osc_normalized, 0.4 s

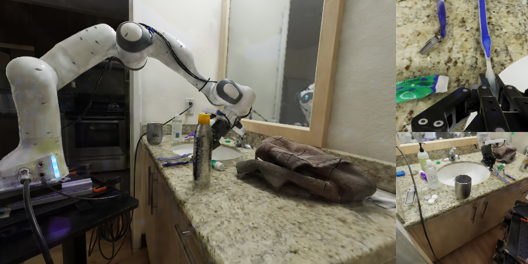R 421 -360 19, -55 35 -76, 54 84 0, 12. Camera -213 -811 219, 80 58 -14, 59 -80 4

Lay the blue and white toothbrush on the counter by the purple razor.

[-0.002, 0.000, 0.003, 0.000, 0.000, 0.000, 1.00]
